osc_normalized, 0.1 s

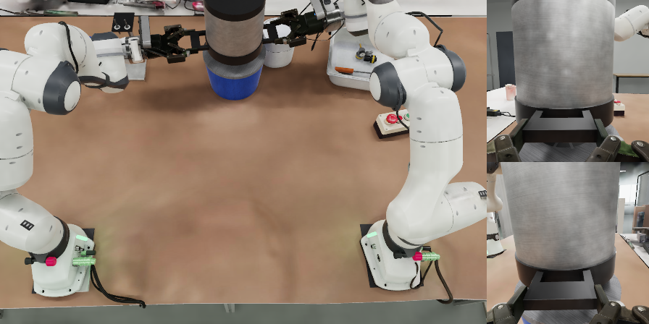R 673 -160 242, -15 97 -17, 99 15 -1, 77. L 636 104 242, 13 -99 3, -99 -13 0, 78. Camera -288 -23 1250, 42 -2 -91, -2 -100 2

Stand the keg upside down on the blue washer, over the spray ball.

[-0.001, 0.003, -0.056, 0.000, 0.000, 0.000, 0.14, 0.000, 0.000, -0.057, 0.000, 0.000, 0.000, 0.15]
